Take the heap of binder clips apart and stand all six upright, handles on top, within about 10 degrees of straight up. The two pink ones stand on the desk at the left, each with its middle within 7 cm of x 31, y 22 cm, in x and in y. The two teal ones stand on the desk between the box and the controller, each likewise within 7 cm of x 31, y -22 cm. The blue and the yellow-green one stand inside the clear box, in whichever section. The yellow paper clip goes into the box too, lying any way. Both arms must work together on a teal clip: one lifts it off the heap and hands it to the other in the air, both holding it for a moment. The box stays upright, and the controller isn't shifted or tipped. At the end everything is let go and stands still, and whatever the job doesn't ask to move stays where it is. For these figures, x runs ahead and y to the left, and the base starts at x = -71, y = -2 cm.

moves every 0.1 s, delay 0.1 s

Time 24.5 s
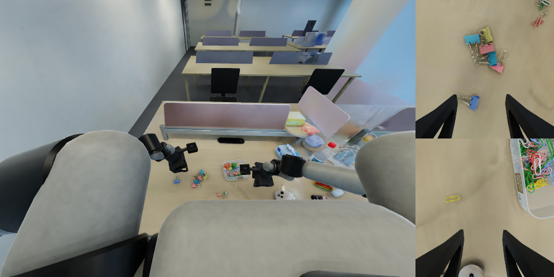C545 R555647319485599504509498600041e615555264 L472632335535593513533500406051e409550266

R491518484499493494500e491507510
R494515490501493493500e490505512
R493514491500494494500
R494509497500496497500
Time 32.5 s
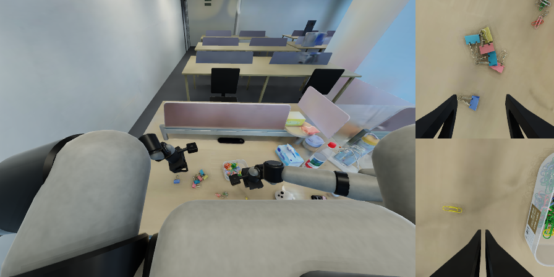C545 R551658320495600499483500598005e609562272 L473633335535593513533500406051e410551265

R506501497501481498500
R506500496500481498506
R505499498501481498506
R506500497502480498506
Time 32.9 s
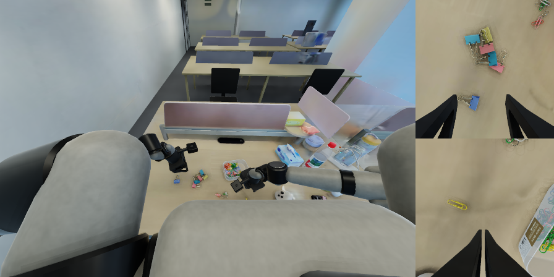C545 R550658318495600498455499589004e611558273 L473633335535593513533500406051e410551265

R505501495501480498500
R506501495501481498505
R505500497501481498500
R505500497501481498500
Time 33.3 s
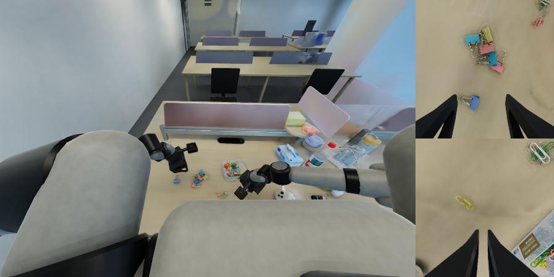C545 R550659315496600498431499573010e611555273 L473633335535593513533500406051e410551265

R505500497501480498500
R504500496501480498505
R503500497502480498505
R502500497502480499505
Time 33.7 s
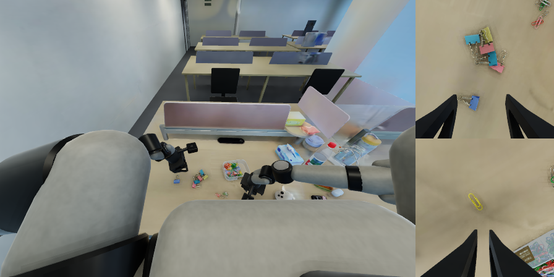C545 R552659313499600498414500550013e611552274 L473633335535593513533500406051e410551265

R499500497501480500500
R498500498501480500505
R498500497502480500500
R499502497502481500505
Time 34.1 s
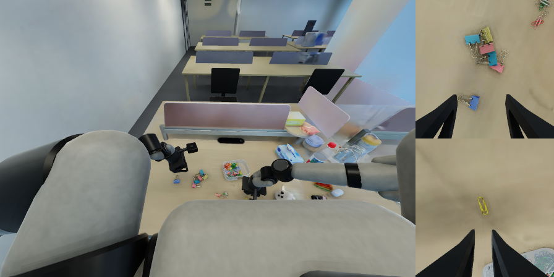C545 R552659311501600499403501524018e610551276 L473633335535593513533500406051e410551265

R499504497501482500500
R499506500501488500500
R498507500501493500500
R498508499500495500500
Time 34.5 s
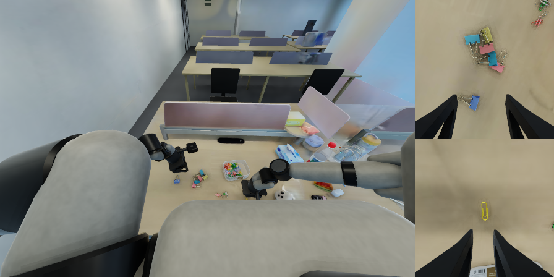C545 R552661310501600500400501504021e609551277 L473633335535593513533500406051e410551265

R498507499500496500500
R498507498
R499507499
R499507499
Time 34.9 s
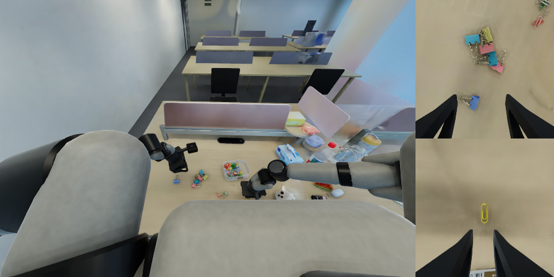C545 R552664310502600501400502501021e608553278 L473633335535593513533500406051e410551265

R499504499
R498501500
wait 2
R499503500
R499505500
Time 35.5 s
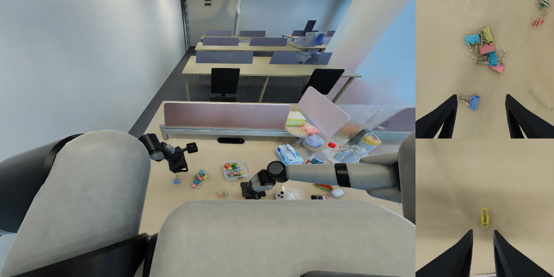C545 R552665310502600500400502501021e608554278 L473633335535593513533500406051e410551265

R500508499
R500509500
R500508500
R499505501
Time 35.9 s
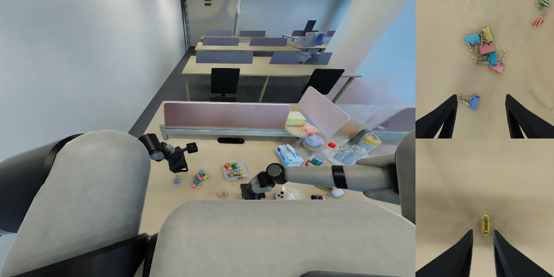C545 R552668309502600500400502500021e607556278 L473633335535593513533500406051e410551265

R499505502
R499506502
R499505502
R499503501
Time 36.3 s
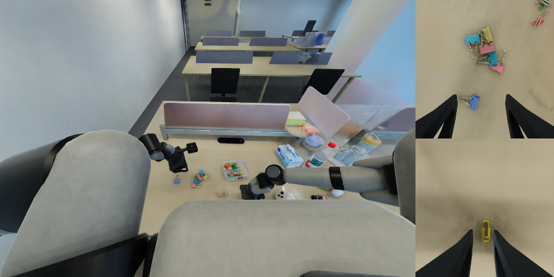C545 R552671309502600500400502500021e606558279 L473633335535593513533500406051e410551265

R499502502
R500502502
R499501502
R499500502500499501495
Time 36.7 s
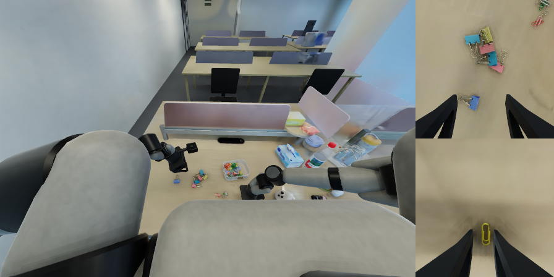C545 R552672309502600500400502500021e606558279 L473633335535593513533500406051e410551265

R499499502500499501495
R500499502501500500492
R500499501501500500493
R501499500500499500494
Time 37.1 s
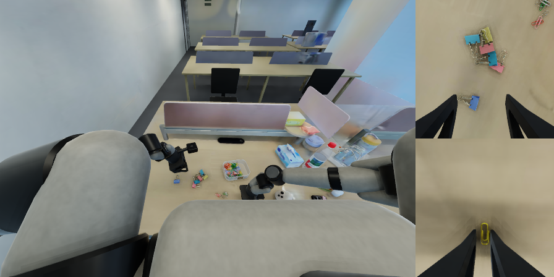C545 R552672309501600500400501500013e606558279 L473633335535593513533500406051e410551265

R501500500500500500495
R500499501500500500495
R499499500500500500495
R499499500500500500495
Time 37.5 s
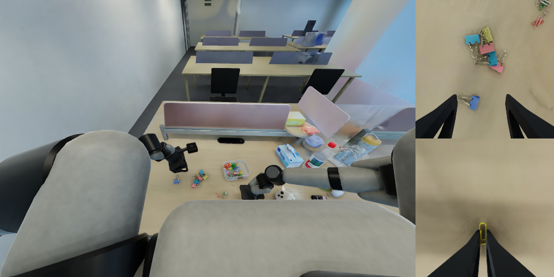C545 R552672309501600500400501499007e606558279 L473633335535593513533500406051e410551265

R499499500500500500495
R500499500500500500506
hold
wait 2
R500497500
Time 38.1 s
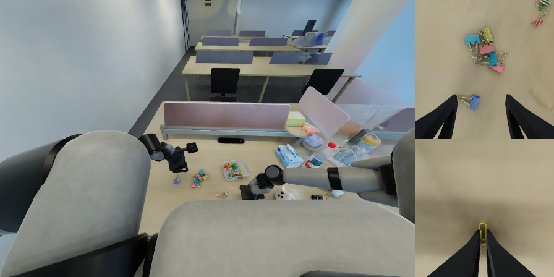C545 R552672309501600500400501499007e606558279 L473633335535593513533500406051e410551265

R500494500
R501488501500502500500
R501482503500503500500
R505480506499509499500
R506479509499513499500
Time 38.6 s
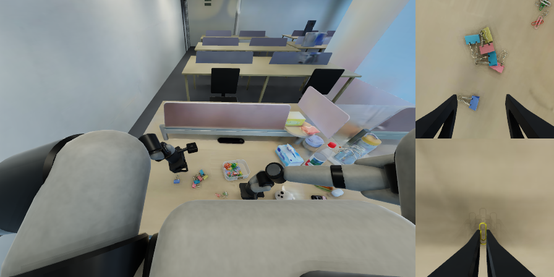C545 R551667310500600500400500502007e607556278 L473633335535593513533500406051e410551265

R505480513500516500500
R505482517500519500500
R506487518499520500500
R505489519498520501500
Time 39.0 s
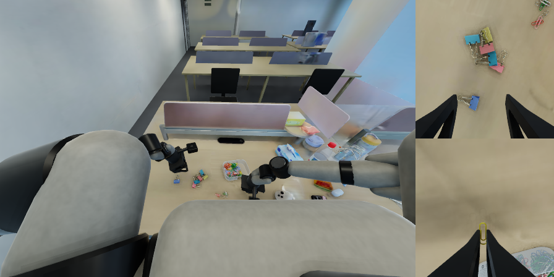C545 R552661314499600499403500522007e609552277 L473633335535593513533500406051e410551265

R505492520498520501500
R506495521498519500500
R504497519498519500500
R504497520498520500500
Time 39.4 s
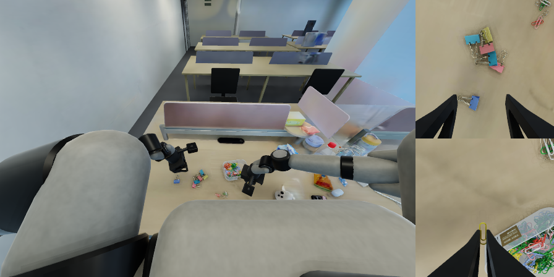C545 R553656325497600498414498551007e609552278 L473633335535593513533500406051e410551265

R501497519498519501500
R501497520498519501500
R502497520497520501500
R501497520497519501500
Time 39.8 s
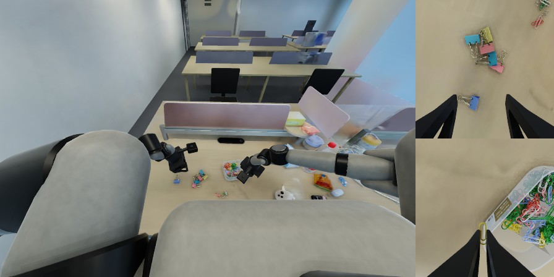C545 R554655333495600498429498571007e608554279 L473633335535593513533500406051e410551265

R501497520498519501500
R501497519498519501500
R501497519497519501500
R501497519497519501500
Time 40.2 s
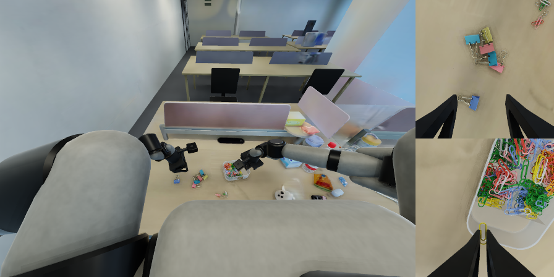C545 R555653344493600499455498589007e606557281 L473633335535593513533500406051e410551265

R499499510498511501500
R499502507498509501500
R500504508498511501500
R500502509498511501500
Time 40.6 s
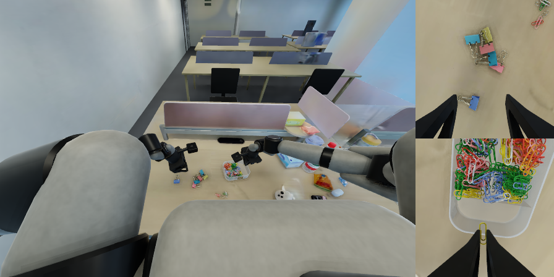C545 R555652350492600499472499596007e603560284 L473633335535593513533500406051e410551265

R499504505498507501500
R499507502498505501500
R500508500498504500500
R500506501499504500500
